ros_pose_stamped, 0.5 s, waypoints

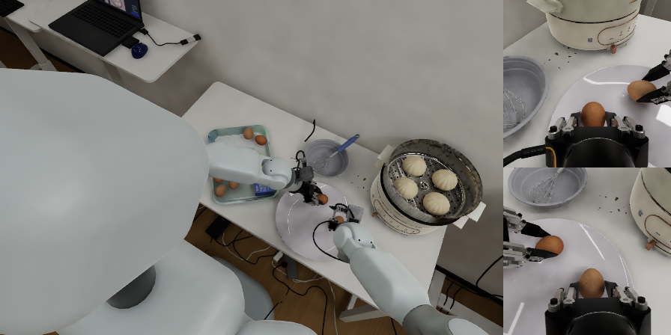R 508 -268 30, 48 11 -87, 24 -97 0, 44. L 563 -173 32, 35 -54 -76, -84 -55 0, 42. Camera 31 -186 1071, 42 26 -87, 53 -85 0
right_pose: {position: {x: 0.5082, y: -0.2677, z: 0.0304}, orientation: {x: -0.960, y: -0.115, z: -0.255, w: 0.028}}
right_gripper: {position: 0.0439}
left_pose: {position: {x: 0.5635, y: -0.1726, z: 0.0321}, orientation: {x: 0.826, y: -0.447, z: 0.302, w: 0.162}}
left_gripper: {position: 0.0424}

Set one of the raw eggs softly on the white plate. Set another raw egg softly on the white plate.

right_pose: {position: {x: 0.4889, y: -0.2630, z: 0.0686}, orientation: {x: -0.960, y: -0.116, z: -0.254, w: 0.032}}
right_gripper: {position: 0.0592}
left_pose: {position: {x: 0.5517, y: -0.1476, z: 0.0698}, orientation: {x: 0.827, y: -0.446, z: 0.302, w: 0.161}}
left_gripper: {position: 0.0576}
